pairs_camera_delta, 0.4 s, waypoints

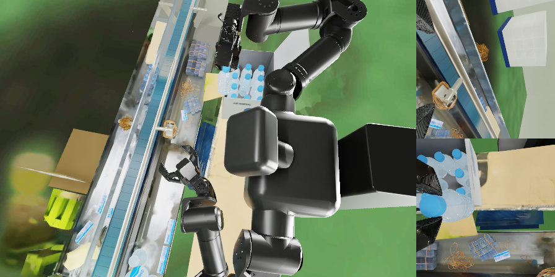R 76 -296 932, 0 34 94, -98 -21 8, 32. L -161 55 902, -61 -52 60, 75 -62 22, 95. Camera 1242, 0 -34 -94

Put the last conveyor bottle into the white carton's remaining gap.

R: position x=+98 y=-61 z=+14 rotation rx=+0.3 ry=+8.3 rz=+22.7 grip=-32 | L: position x=+0 y=+4 z=+0 rotation rx=-0.1 ry=-0.1 rz=-0.3 grip=-1
